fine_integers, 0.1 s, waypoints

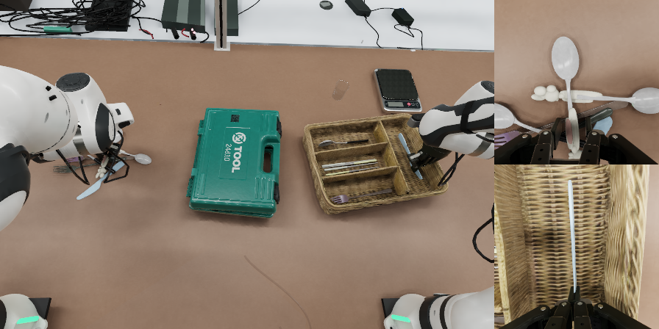R 444 -592 35, -7 -1 -100, 22 -98 -1, 2. L 460 388 21, 0 -1 -100, -24 -97 0, 35. Camera -2 2 903, 45 -5 -89, 0 -100 6
44396,-59153,3462,31174,3441,-1187,248,45973,38844,2147,31141,-3780,56,3539

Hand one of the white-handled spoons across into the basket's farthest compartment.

44407,-59130,3443,31167,3439,-1158,168,45966,38842,2156,31140,-3774,56,3145
